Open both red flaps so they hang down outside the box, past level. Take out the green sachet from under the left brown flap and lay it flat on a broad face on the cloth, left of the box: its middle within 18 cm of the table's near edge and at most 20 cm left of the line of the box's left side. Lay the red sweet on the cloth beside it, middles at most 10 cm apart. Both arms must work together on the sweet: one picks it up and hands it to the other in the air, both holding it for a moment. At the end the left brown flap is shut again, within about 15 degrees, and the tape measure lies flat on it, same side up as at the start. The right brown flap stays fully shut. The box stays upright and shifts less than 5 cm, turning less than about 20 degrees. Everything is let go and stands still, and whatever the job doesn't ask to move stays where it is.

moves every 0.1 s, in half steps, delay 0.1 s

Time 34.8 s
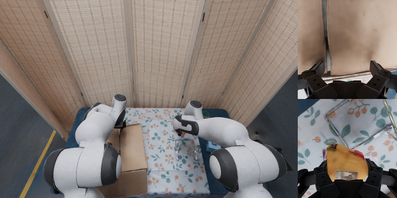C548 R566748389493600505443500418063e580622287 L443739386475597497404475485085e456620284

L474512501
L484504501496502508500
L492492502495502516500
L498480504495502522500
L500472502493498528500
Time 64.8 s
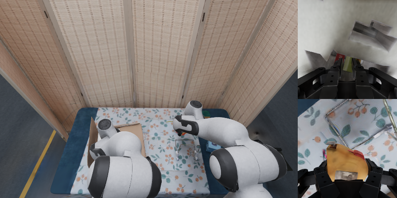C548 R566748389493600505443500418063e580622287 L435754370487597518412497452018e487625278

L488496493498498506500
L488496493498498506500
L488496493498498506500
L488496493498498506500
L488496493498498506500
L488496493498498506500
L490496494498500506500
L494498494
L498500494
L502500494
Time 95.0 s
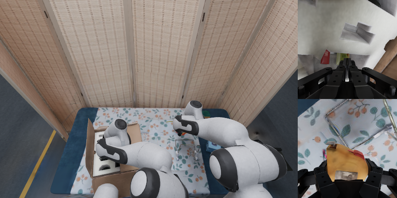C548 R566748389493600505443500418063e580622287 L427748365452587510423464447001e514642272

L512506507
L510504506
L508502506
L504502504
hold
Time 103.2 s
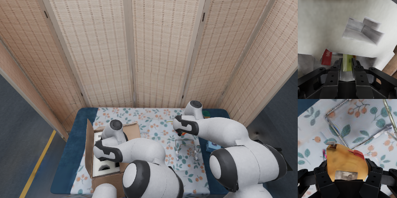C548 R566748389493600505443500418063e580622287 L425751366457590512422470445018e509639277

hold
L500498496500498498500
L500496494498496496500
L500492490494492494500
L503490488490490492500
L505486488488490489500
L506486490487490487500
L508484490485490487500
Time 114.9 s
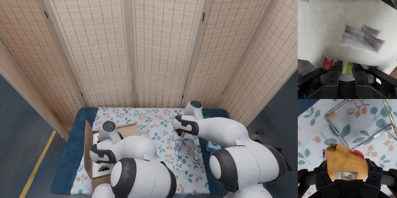C548 R566748389493600505443500418063e580622287 L424754363467594512421479443018e501633278

L492504508498506504500
L492502510
L492502510
L492502510
L492502508
L492500508
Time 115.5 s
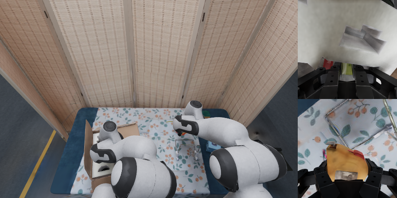C548 R566748389493600505443500418063e580622287 L424754363467594511420478444018e501633279

L492500508
L492498506
L494498506
L494498506
L494498506
L494496506502500500500
L494496508502500498500
L494496508
L494496508
L494496508
L494496508
L494496508
L494496506
L494496506
L494496506
L494494506
L494492506502498498500
L494490506504496500500
L494488506504494500500
L494486506506492500500
L494484506506492502500
L494484504506492502500
L494486504506492502500
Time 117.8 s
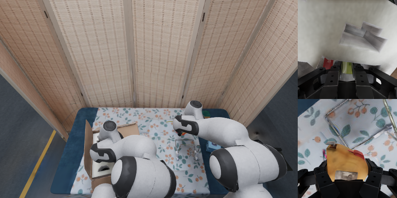C548 R566748389493600505443500418063e580622287 L424754364466594511419478445018e501633279

L494486504506492500500
L494488502506492500500
L494488502506492500500
L496490500504494500500
L496494498
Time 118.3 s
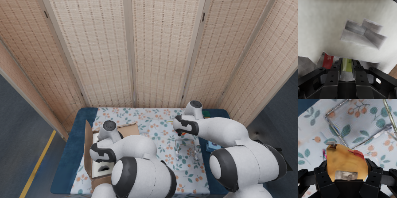C548 R566748389493600505443500418063e580622287 L424753364466593512421478443018e501633279

L498498496
L502502496
L502502496
L502504494
L504504494
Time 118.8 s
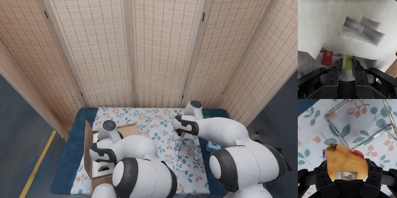C548 R566748389493600505443500418063e580622287 L423752365465593513422479442018e502634278

L504504494
L508504494498504496500
L514502497498506490500
L514506497499506488500
L514512499501508486500
L514518501501508486500
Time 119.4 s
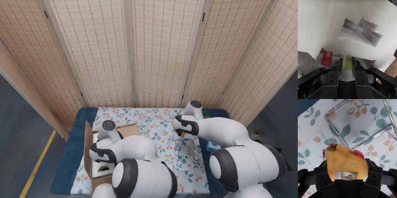C548 R566748389493600505443500418063e580622287 L423752364466593512422480441018e502633278

L512520503501508486500
L508518504500508490500
L502514508500508496500
L498512508500508500500
L494510508498508502500
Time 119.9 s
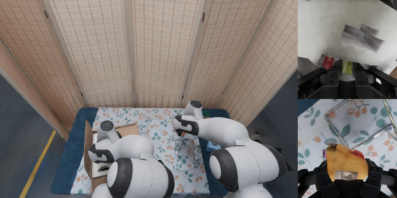C548 R566748389493600505443500418063e580622287 L424753363470595512420482442018e499632278

L494508508498508502500
L494506510500508502500
L494506510500506502500
L494506510500506502500
L494504510500506502500
L494504510500506502500
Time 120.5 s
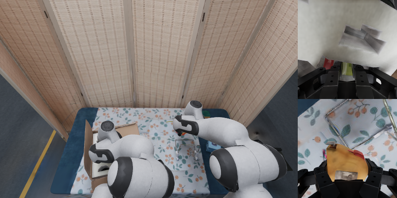C548 R566748389493600505443500418063e580622287 L424754363470595511420481443018e499632279

L494500508
L494500506
L494498506
L494498506
L494498504502502500482
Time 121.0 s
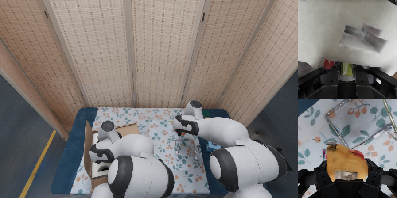C548 R566748389493600505443500418063e580622287 L424755364469594512419480445018e499632280

L494498504502502500482
L496498504502502500485
L492498502502500500493
L492498500
L492498500
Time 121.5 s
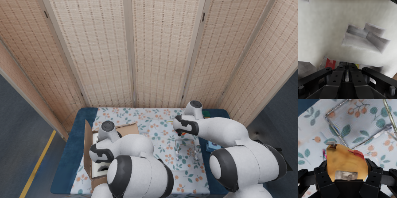C548 R566748389493600505443500418063e580622287 L425755364470594512419481445001e499632280

L492498500
L492498500
L492498500
L492498500
L494498500
L494498500
L494498500
L494498500
L494498500
L494498500
L494498500
L494498500
L494498500
L494494500498500500514
L492488500496500498514
L494490502496502496511
L500492506496502494500
L502498506496502492500
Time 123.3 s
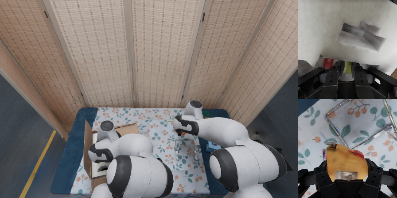C548 R566748389493600505443500418063e580622287 L423754364470595512418481445016e498632280

L502502506496502492500
L502500506496502492500
L502500506496500494500
L502500504
L502500504
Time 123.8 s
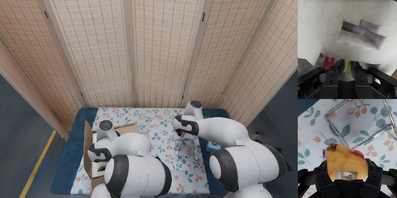C548 R566748389493600505443500418063e580622287 L423755364471595512418482446015e497631280

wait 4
L502494502
L504490502498500498500
L508492502
L510494502
L510498502
L510500502
L510500502
L510500502
L508500502
L508500502
L508500502
L508500502
L508500502
L508502502
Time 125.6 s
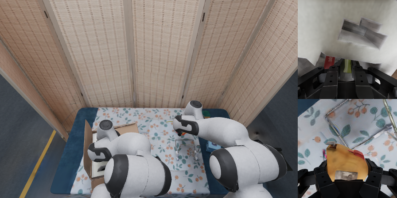C548 R566748389493600505443500418063e580622287 L424755365472595511417482447015e497631281

L506502500
hold
hold
hold
L500502500
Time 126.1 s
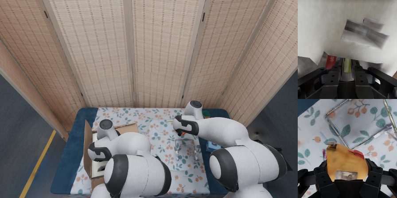C548 R566748389493600505443500418063e580622287 L424755365472596511417482446015e496631281

L498502498498500502500
L494502498498502504500
L492502498
L490502498498500506500
L488502497498500508500
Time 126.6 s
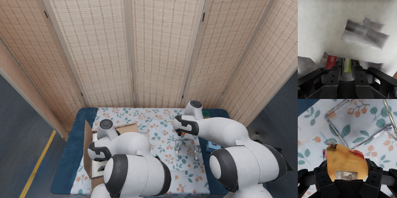C548 R566748389493600505443500418063e580622287 L424755365472596510417482447015e496631281

L488502497498500508500
L488502497500500506500
L490502498500500506500
L490500498500500506500
L490500498500500506500
L490500498500500506500
L490500496500500506500
L490500496500500506500
L488500495500500506500
L486498495500500506500
L486498495500500506500
L486498495500500506500
L486498495500500506500
L486498495500500506500
L486498495500500506500
L488498495
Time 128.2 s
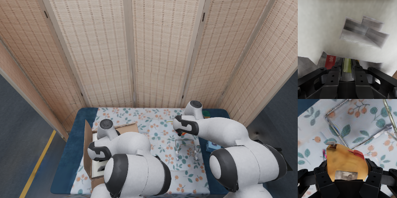C548 R566748389493600505443500418063e580622287 L424755365472595510417481447015e496631281

L488498495
L488498495
L490498496
L490500496
L492500496
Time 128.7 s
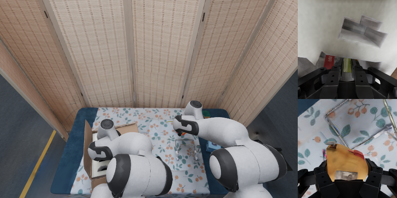C548 R566748389493600505443500418063e580622287 L423755365470595510418479447016e498632281

L492500496
L494500496
L494498496
L492494494
L492492494
L492488494502498502500
L492486492510498504500
L492484492518498507500
L496482492526500509500
L498482492530500509500
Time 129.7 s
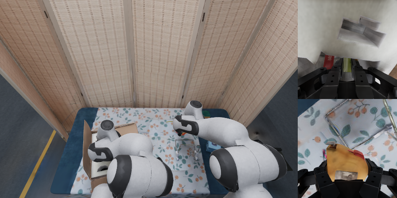C548 R566748389493600505443500418063e580622287 L422754364467594513418479446016e498632280

L500486492524500505500
L502492492514500501500
L502496494508500496500
L502498494506498494500
L502498496506498494500
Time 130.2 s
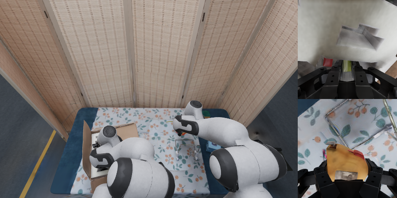C548 R566748389493600505443500418063e580622287 L422752364462590521419479445016e499631277

L502498496504500494500
L502500494
L502500496
L502502496
L502502496
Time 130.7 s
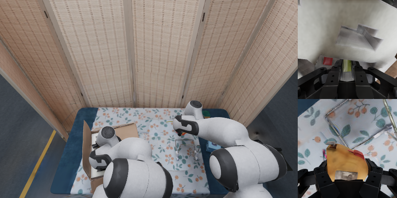C548 R566748389493600505443500418063e580622287 L422751364464590523419483443016e497630276

L502504498
L502504498
L502502498
hold
L500502498500496500500
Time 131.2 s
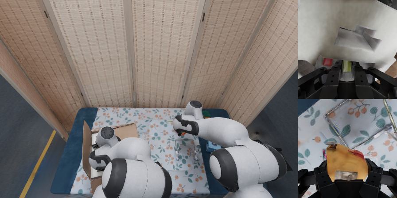C548 R566748389493600505443500418063e580622287 L422751364465591524419483444016e496629276

L498502498502492500500
L498502498504486498500
L498502498506480498500
L498502498506474498500
L496502498506472498500
L496500498504478500500
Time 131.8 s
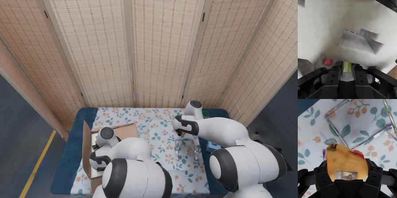C548 R566748389493600505443500418063e580622287 L422752363465591524422486439016e496629276

L496500498502484500500
L494500498500488502500
L494500498498490502500e528518503
L494500498498490502500
L496500498498492502500
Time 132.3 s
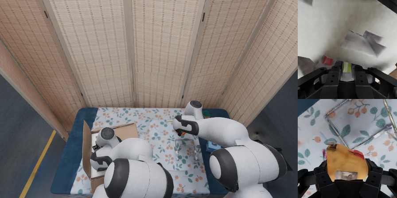C548 R566748389493600505443500418063e580622287 L422752363465590524425488435016e498630276

L496500500498492502500
L496500500498492502500
L496500500498492502500
L496500500498492502500
L496500500498492502493
L496500500498492502493
L496500500498492502500
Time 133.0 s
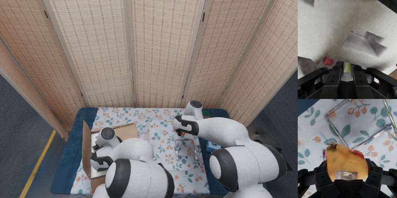C548 R566748389493600505443500418063e580622287 L422752363464590524425488435011e498631276

L494500500498492502500
L494500500498492502500
L494500500498492500500
L494500500498492500500
L494500500498494502500
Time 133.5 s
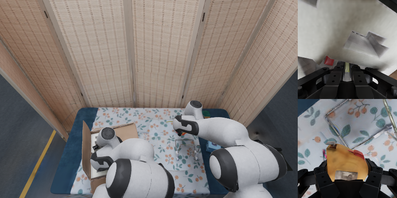C548 R566748389493600505443500418063e580622287 L422752363464590523426488434009e499631276

L496500502498494502500
L496500502498494500500
L496500502
L496500502
L496500502
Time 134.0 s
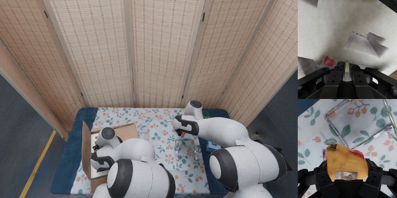C548 R566748389493600505443500418063e580622287 L422752363464590523426487434009e499631276

L496500502
L496498502
L496498502
L496498502
L496498502
L496498504
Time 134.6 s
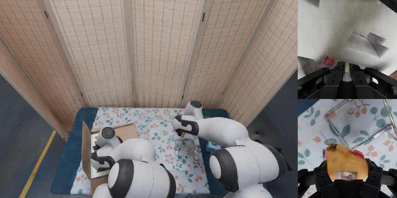C548 R566748389493600505443500418063e580622287 L422752363464591522427487433009e500632276

L496498504
L496498502500496498500
L496496502502498494500
L496496502502498492500
L496494502503498488500
L498494502505500486500
